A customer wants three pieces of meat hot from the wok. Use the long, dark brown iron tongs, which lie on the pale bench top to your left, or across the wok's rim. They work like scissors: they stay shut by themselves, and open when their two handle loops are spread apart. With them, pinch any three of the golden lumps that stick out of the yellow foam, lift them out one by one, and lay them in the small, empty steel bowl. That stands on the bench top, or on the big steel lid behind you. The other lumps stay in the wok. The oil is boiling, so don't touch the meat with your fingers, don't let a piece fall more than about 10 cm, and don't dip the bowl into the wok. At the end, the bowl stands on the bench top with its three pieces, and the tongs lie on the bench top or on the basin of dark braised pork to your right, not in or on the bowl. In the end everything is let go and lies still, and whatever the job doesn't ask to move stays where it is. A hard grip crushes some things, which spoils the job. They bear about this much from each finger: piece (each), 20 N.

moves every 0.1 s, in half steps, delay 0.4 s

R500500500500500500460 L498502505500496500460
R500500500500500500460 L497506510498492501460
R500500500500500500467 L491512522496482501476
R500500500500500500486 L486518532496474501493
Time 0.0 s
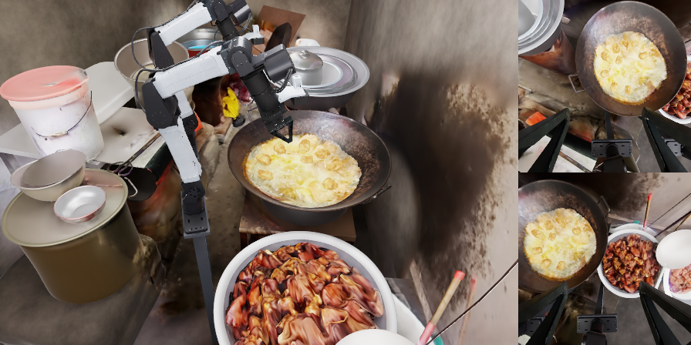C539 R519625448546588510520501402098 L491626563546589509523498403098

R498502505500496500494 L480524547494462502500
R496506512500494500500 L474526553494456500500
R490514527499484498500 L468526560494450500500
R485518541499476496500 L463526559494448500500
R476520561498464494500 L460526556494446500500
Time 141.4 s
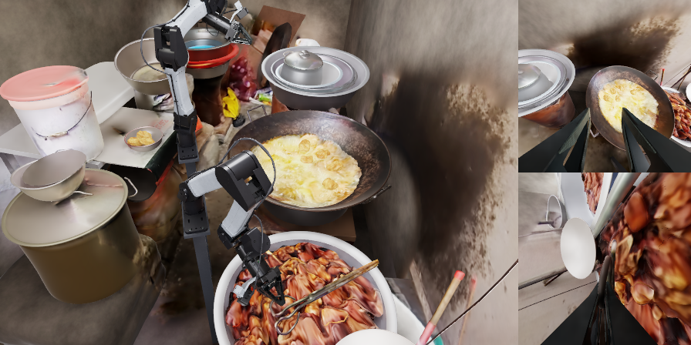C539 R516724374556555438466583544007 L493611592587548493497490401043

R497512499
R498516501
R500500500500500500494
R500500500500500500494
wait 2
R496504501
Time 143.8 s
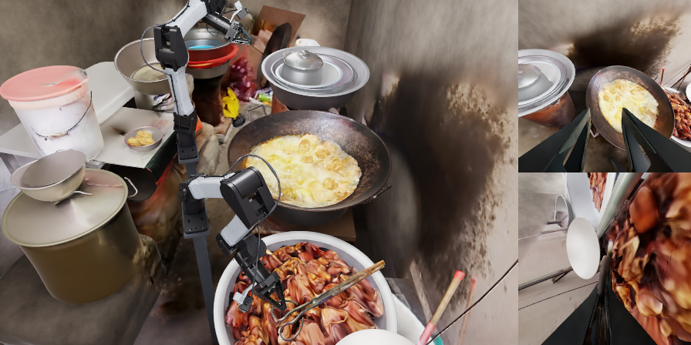C539 R518726371561548437473588540006 L493611592587548493497490401043

R489514504504502507495
R489514504503502508495
R491510503
R492508503
R493510504
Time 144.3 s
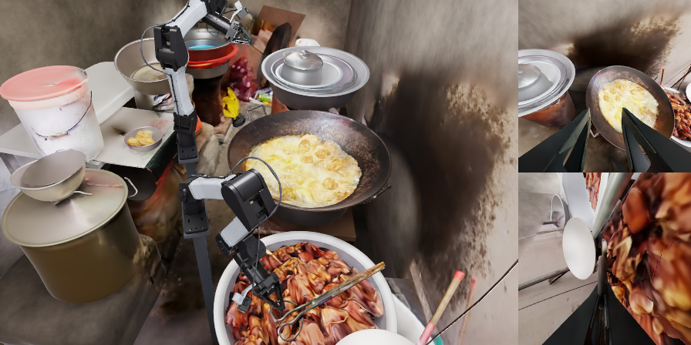C539 R517728372560550438472586542006 L493611592587548493497490401043

R492508503501500504537
R492508503501502504537
R494500500499500504523
R497494499495498504500
R496482501493498504500
R494472506492498503500
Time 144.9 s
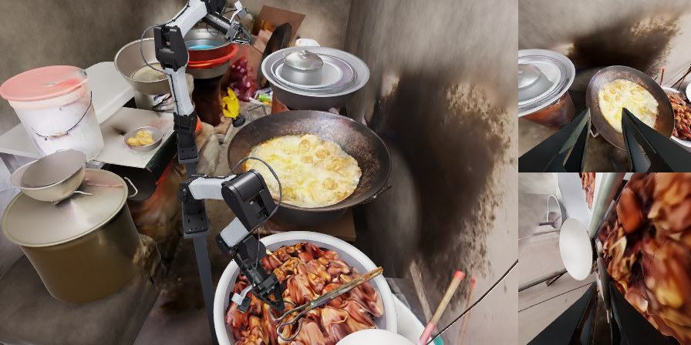C539 R516730373559552439471585544018 L493611592587548493497490401043

R488456515492498503500
R488440519492498503500
R493418515489498499500
R494410515489498499500
R505392509490498501500
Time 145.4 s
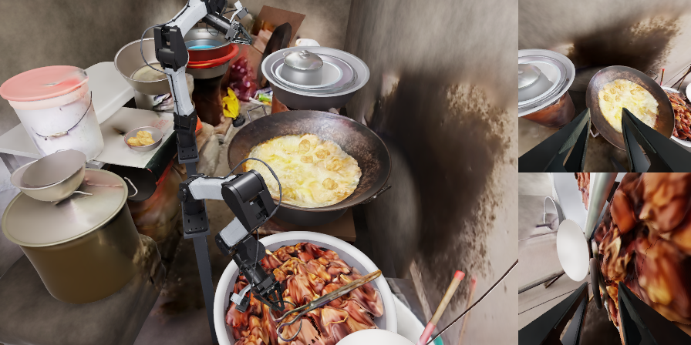C539 R514731374558555440471583547041 L493611592587548493497490401043

R516378503490498501500
R526358491484498497500
R530358490484498495500
R523390492486498496500
R523410488485498494500
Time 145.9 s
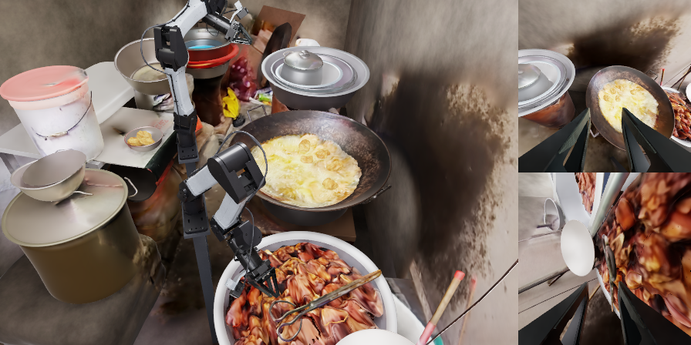C539 R511718378556558441469581550041 L493611592587548493497490401043

R518440490486498496500
R513460494487498498500
R511472496487498498500
R511476496489498499500
R511476496489498499500
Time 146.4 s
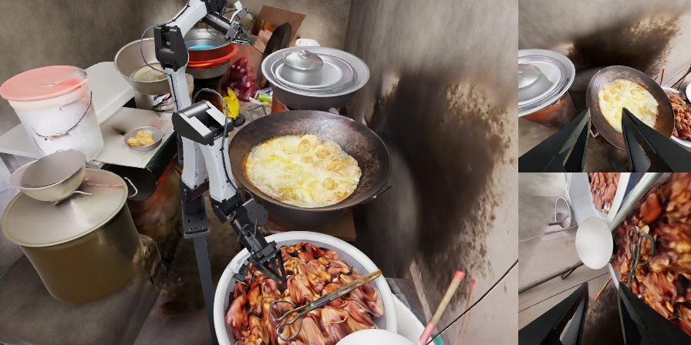C539 R515699377557556440470582549041 L493611592587548493497490401043

R511476496489498499500
R509478495489498499500
R506482494492498501500
R503490497494498502500
R504494499
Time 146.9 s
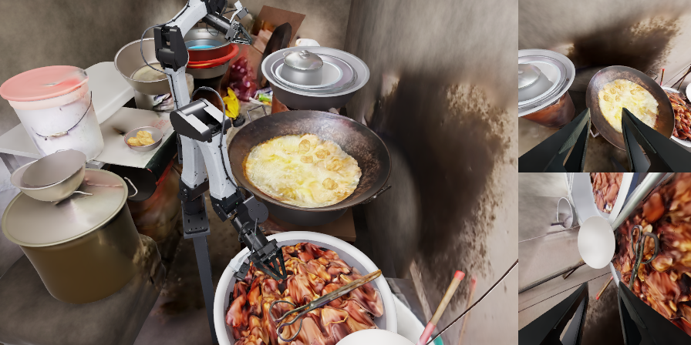C539 R515697377557555439471583548041 L493611592587548493497490401043

hold
hold
hold
hold
hold
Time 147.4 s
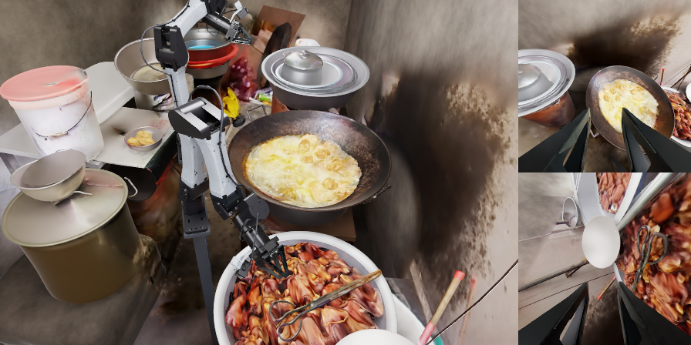C539 R516695376558553438471585544041 L493611592587548493497490401043

hold
hold
hold
hold
hold
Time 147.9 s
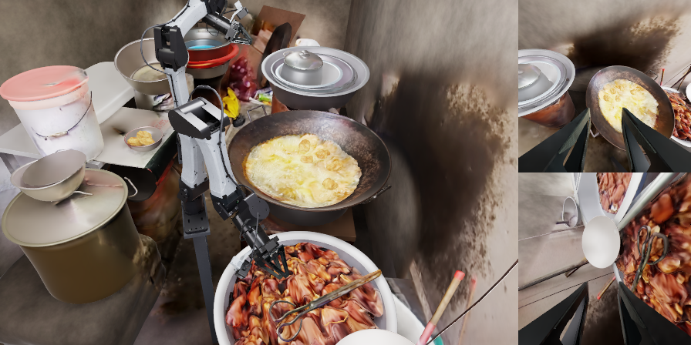C539 R516695376558553438470585544041 L493611592587548493497490401043

hold
hold
hold
hold
hold
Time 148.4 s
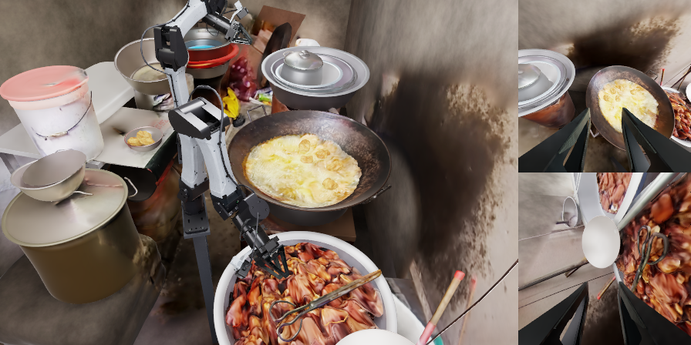C539 R516695376558553438470585544041 L493611592587548493497490401043

done
